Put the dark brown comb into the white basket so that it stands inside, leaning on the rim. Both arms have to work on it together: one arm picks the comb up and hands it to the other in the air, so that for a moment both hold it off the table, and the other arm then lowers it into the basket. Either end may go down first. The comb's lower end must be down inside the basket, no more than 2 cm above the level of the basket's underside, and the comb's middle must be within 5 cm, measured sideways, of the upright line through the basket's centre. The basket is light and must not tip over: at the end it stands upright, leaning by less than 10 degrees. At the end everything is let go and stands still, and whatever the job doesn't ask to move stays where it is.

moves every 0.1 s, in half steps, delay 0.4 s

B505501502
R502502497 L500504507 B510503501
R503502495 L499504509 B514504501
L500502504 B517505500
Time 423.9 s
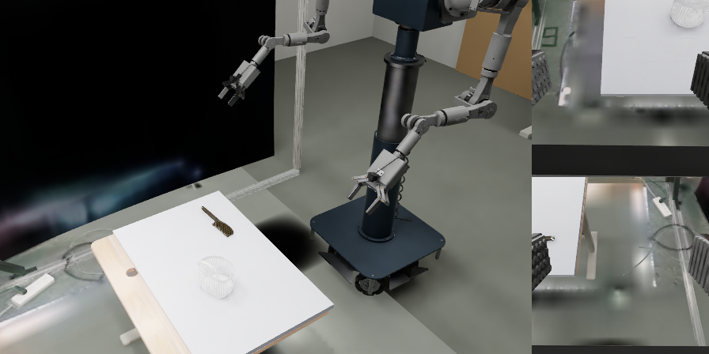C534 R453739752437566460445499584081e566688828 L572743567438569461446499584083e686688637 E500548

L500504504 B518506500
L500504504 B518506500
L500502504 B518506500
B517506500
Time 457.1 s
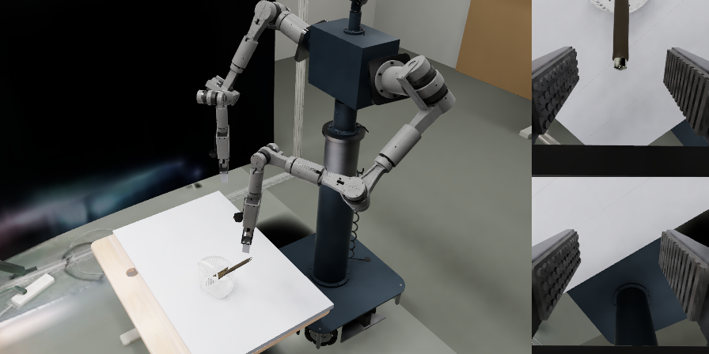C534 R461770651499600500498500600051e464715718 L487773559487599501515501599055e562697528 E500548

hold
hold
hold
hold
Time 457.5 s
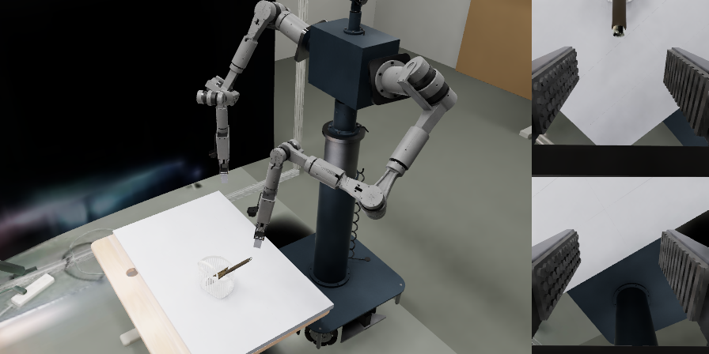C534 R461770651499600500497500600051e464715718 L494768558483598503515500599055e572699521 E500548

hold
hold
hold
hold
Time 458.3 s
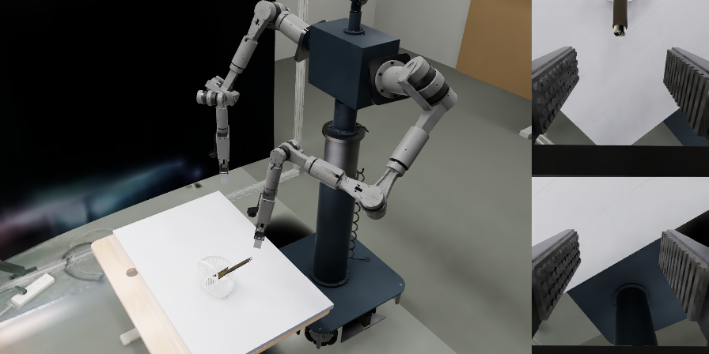C534 R461770651499600500497500600051e464715718 L494768557483598503515500599055e572699521 E500548

hold
hold
hold
hold
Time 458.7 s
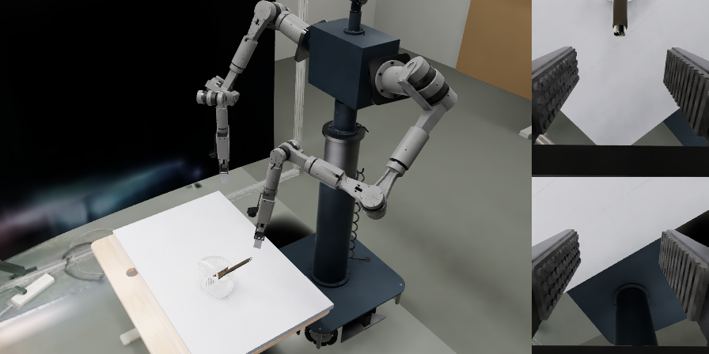C534 R461770651499600500497500600051e464715718 L494768557483598503515500599055e572699521 E500548

done
